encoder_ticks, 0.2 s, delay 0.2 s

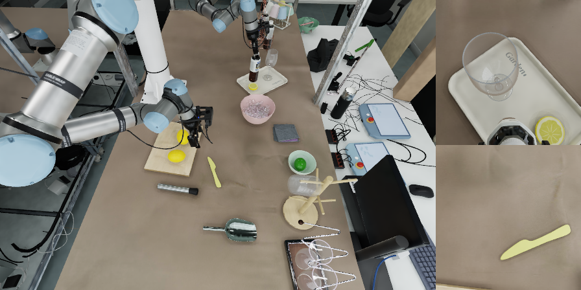R joints 40 -121 134 -59 106 62, 308 -520 205, 20 -1 -98, -2 -100 0, 88. L joints -44 -131 -97 -88 -105 -58, 590 171 202, 29 -1 -96, -2 -100 0, 60. Camera 442 -1123 1026, -5 58 -82, 100 7 -1
2508,674,3572,1379,3250,2758,88,1543,560,943,1042,853,1385,60

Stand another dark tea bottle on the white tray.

2508,674,3572,1379,3250,2758,87,1512,554,893,1122,845,1364,60
